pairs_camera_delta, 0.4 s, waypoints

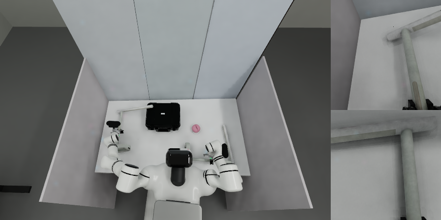R 348 386 1426, 17 49 85, -6 87 -49, 22. L -383 168 1548, -10 -7 99, 99 8 10, 21. Camera 1473, -1 -49 -87

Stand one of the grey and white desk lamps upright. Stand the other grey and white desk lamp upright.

R: position x=+19 y=-44 z=-38 rotation rx=+0.4 ry=+1.3 rz=-6.8 grip=-22 | L: position x=-4 y=-22 z=-51 rotation rx=+2.9 ry=+7.0 rz=-4.5 grip=-21
